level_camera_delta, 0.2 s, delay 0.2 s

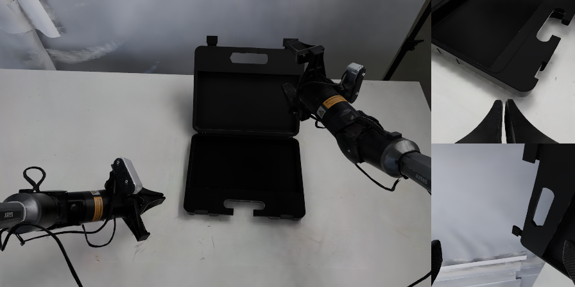R 156 497 522, -38 14 91, 5 99 -13, 99. L -122 669 307, 71 60 37, 46 -1 -89, 0. Camera 747, 0 83 56, 100 0 0

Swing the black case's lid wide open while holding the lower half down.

done
